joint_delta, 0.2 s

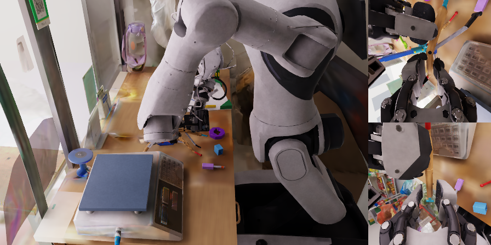R joints -8 -68 -17 -115 67 35 -16, 274 141 174, 18 68 -70, 10 -73 -68, 24. L joints -36 -66 87 -99 87 37 38, 328 155 179, -15 -74 -66, -12 67 -73, 11. Camera 245 1013 825, 6 -81 -58, -100 -7 0

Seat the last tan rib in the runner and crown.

R496494497507497497501498 L500500500500500500500489
